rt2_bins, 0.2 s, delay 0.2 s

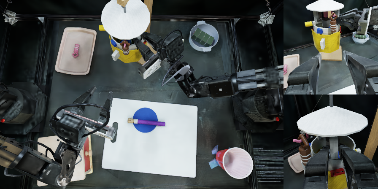R 169 5 267, 73 68 -2, 68 -73 1, 13. L 4 105 257, 93 -35 -12, -36 -93 1, 40. Camera -117 2 721, 24 -2 -97, -1 -100 1

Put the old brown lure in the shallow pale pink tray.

0 128 129 128 128 128 126 255 128 128 128 128 128 128 104
